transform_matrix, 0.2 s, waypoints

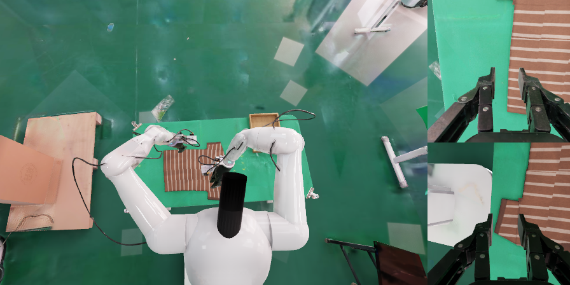R 236 42 190, -31 33 -89, 95 9 -30, 32. L 485 203 189, 24 -19 -95, -97 -5 -24, 29. Camera 30 54 1437, 35 -2 -94, -3 -100 1
right matrix: 0.016 0.950 -0.312 0.236 0.940 0.092 0.329 0.042 0.341 -0.299 -0.891 0.190; gripper: 0.032
left matrix: 0.005 -0.970 0.245 0.485 -0.981 -0.053 -0.187 0.203 0.194 -0.239 -0.951 0.189; gripper: 0.029

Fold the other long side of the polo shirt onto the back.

right matrix: 0.057 0.948 -0.314 0.228 0.907 0.082 0.413 0.039 0.417 -0.308 -0.855 0.175; gripper: 0.033
left matrix: 0.004 -0.965 0.263 0.492 -0.976 -0.061 -0.210 0.191 0.219 -0.256 -0.942 0.177; gripper: 0.030
